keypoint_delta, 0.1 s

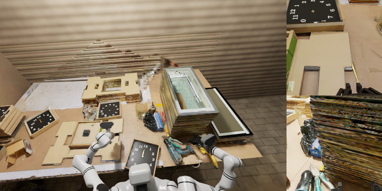R 372 957 424, -35 62 70, 89 0 45, 62. L -271 1004 487, 1 87 50, 100 -4 6, 17. Camera 1131, -2 72 69, 100 3 0

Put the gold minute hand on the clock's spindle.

L519507513495508486495508484
